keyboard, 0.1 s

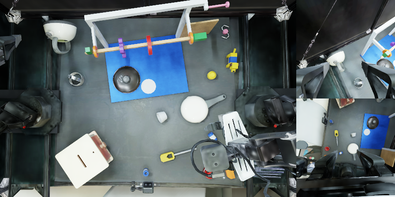R 168 553 -86, -39 91 -10, -24 1 97, 63. L -371 496 201, 33 70 63, 88 1 -47, 63. Camera 870, -1 100 6, 100 1 0

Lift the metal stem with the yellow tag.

R> d3
